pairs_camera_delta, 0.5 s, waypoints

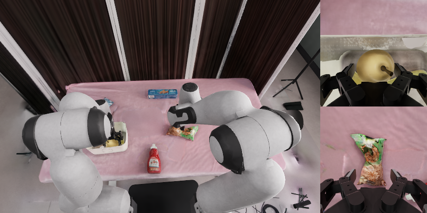R 141 99 1112, 2 57 82, -29 79 -54, 72. L -289 227 1141, 4 75 66, -99 10 -5, 80. Camera 1102, -2 -57 -82

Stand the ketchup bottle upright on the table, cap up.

R: position x=-15 y=+7 z=-2 rotation rx=-2.5 ry=+4.4 rz=+2.6 grip=+7 | L: position x=-1 y=-21 z=-29 rotation rx=+0.5 ry=+0.1 rz=-0.3 grip=-1
